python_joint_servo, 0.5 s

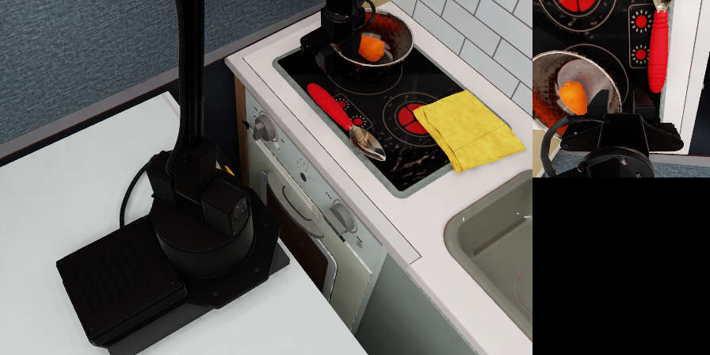R joints 25 13 29 -1 41 118, 278 135 41, 14 0 -99, -99 3 -14, 25. Camera -103 -287 570, 30 48 -83, 84 -54 0
arm.servo_j([0.444, 0.223, 0.505, -0.025, 0.720, 2.067])
arm.gripper.move(0.025)

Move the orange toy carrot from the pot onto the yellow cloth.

arm.servo_j([0.403, 0.200, 0.367, -0.014, 0.851, 1.927])
arm.gripper.move(0.044)
